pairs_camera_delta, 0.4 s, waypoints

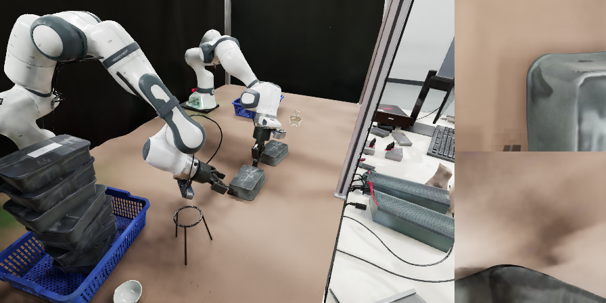R 3 128 947, 74 39 55, -35 -48 80, 88. L 125 57 1071, -19 97 16, -41 7 -91, 0. Camera 630, 0 -86 -51

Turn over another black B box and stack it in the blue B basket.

R: position x=+8 y=+12 z=+10 rotation rx=+0.8 ry=+0.0 rz=+0.0 | L: position x=-1 y=+12 z=-3 rotation rx=-1.4 ry=-0.1 rz=+0.1
